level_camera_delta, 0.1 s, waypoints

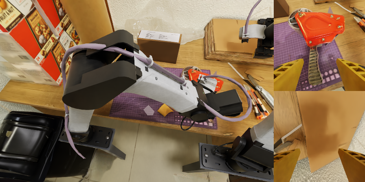R 469 453 483, 9 90 42, 19 -43 88, 94. L 192 516 252, 31 77 56, 90 -3 -44, 80. Camera 581, -8 85 52, 100 9 0

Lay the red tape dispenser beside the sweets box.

R500500500501500500501 L491529515499501507499
